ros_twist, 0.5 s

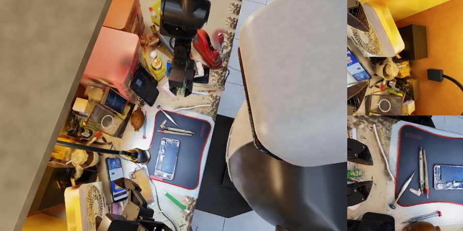R 253 -183 64, -7 34 -94, 100 7 -5, 30. L 374 232 243, 79 -11 -60, -15 -99 -1, 92. Camera 207 107 884, 6 -23 -97, -97 -25 0

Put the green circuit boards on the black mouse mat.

right_twist: {linear: {x: 0.008, y: -0.114, z: 0.000}, angular: {x: -0.23, y: 0.02, z: 0.18}}
right_gripper: {position: 0.030}
left_twist: {linear: {x: 0.000, y: 0.000, z: 0.000}, angular: {x: 0.00, y: 0.00, z: 0.00}}
left_gripper: {position: 0.092}
